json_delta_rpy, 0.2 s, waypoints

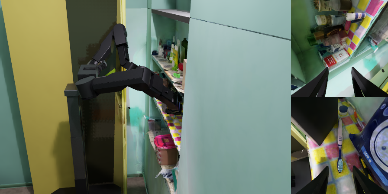R 550 -156 52, 27 74 -61, 94 -34 1, 42. L 407 203 196, 69 44 -57, -56 -17 -81, 41. Camera 128 -1757 758, 13 93 -34, 99 -14 0

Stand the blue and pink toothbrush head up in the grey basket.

{"right": {"position": {"x": -0.1, "y": -0.1, "z": -0.2}, "grip": 0.43}, "left": {"position": {"x": -0.1, "y": -0.3, "z": -0.1}}}
